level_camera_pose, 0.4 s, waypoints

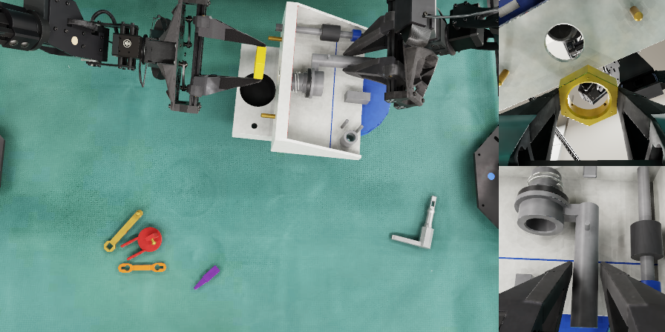R 176 671 288, -75 66 6, 8 0 100, 17. L 35 633 269, 100 2 -9, 9 -43 90, 42. Camera 801, 4 98 20, 100 -4 0
R544668322425566506508500600017 L509658317600502491509457590042

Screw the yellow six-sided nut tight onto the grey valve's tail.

R544668322425566506508500600000 L509658317600501491509457590000
